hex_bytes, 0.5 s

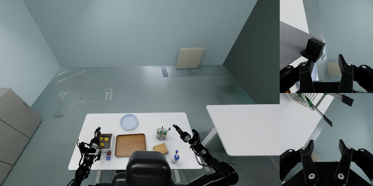R 311 1037 552, -35 42 84, -53 -83 19, 62. L -368 988 502, -4 32 95, 14 -94 33, 52. Camera 1239, -1 72 69, 100 2 0

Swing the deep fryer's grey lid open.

89384678B90282D5A4647B0E8577E19C88459CC6A0
